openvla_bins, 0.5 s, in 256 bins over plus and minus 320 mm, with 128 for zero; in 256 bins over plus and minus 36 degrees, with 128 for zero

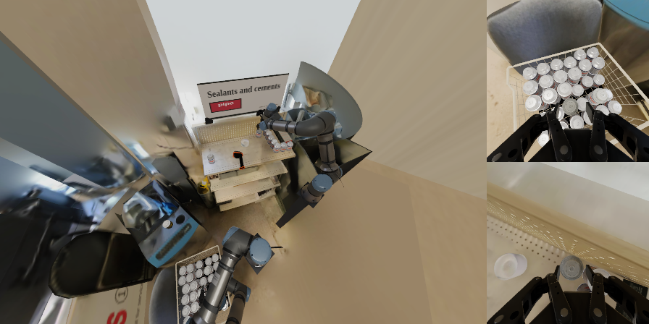R 174 -367 1442, -23 34 91, 75 -53 38, 59. L -292 1038 1080, -47 51 72, 0 -81 58, 60. Camera 1072, 0 -58 -81

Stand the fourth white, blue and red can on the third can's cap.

128 131 133 128 128 128 163 128 128 128 128 128 128 174
